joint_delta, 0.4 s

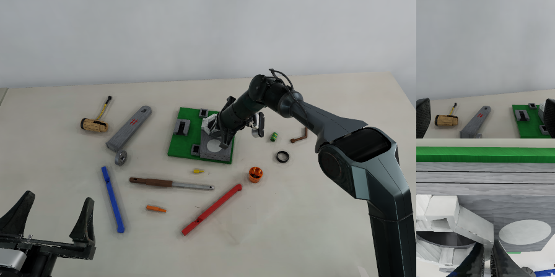R joints 23 137 -107 32 53 107, 457 -17 67, 11 49 -86, -98 21 0, 7. L joints -3 1 0 2 2 -2, 184 271 267, 99 -16 5, -15 -99 -3, 100. Camera -2 27 714, 56 -3 -83, -5 -100 0

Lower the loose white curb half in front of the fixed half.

R499500505502498497515
